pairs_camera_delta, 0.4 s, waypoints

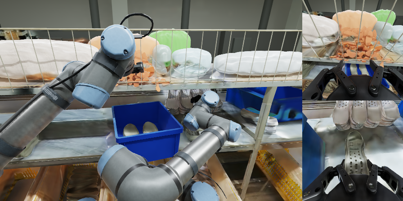R 264 137 986, -1 48 88, 100 -1 1, 73. L -110 -110 656, -12 6 99, 99 -11 13, 88. Camera 586, 0 -93 -36

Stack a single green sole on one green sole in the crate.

R: position x=-1 y=-30 z=-35 rotation rx=+11.4 ry=+18.0 rz=-5.8 grip=-40 | L: rotation rx=-0.1 ry=+0.0 rz=+0.1
